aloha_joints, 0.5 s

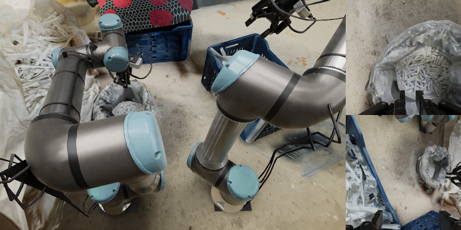R joints 52 -83 64 -48 -63 -44, 490 -302 457, 0 58 -82, 0 82 58, 88. L joints -77 -83 -113 -74 91 -58, 443 207 217, 0 1 -100, -94 33 0, 21. Camera -172 16 934, 53 -2 -85, -2 -100 1
[-1.345, -1.441, -1.973, -1.292, 1.581, -1.004, 0.24, 0.907, -1.443, 1.109, -0.834, -1.101, -0.764, 1.00]

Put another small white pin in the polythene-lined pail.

[-1.403, -1.598, -1.690, -1.413, 1.609, -1.236, 0.24, 0.907, -1.443, 1.109, -0.834, -1.101, -0.764, 1.00]
